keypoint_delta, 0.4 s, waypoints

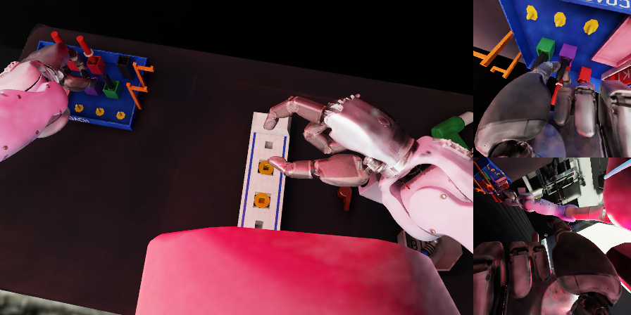R 51 478 193, -90 44 4, 12 34 -93, 35, tips -53 -66 200, -49 -110 200, -28 -75 101, -8 -76 93, 11 -84 84. L -319 734 450, 26 94 23, -67 0 75, 12, tips -44 85 192, -43 105 191, -28 79 96, -7 80 91, 13 87 82. Camera 790, 0 94 34, 100 0 0

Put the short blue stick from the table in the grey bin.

R500500500500499504501502496t500500500i500500500 L500486500496500505507500493t498497502i499502501r500500500
